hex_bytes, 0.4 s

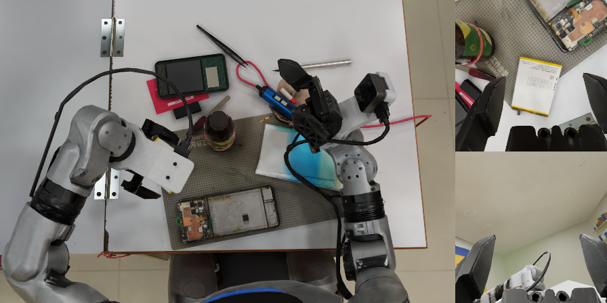R 82 659 237, -56 -80 22, -15 36 92, 83. L -95 826 161, 44 89 -13, -42 8 -90, 77. Camera 905, 0 97 23, 100 0 0

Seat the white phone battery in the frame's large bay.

80080080080080080000068E7518B068E691A3A163
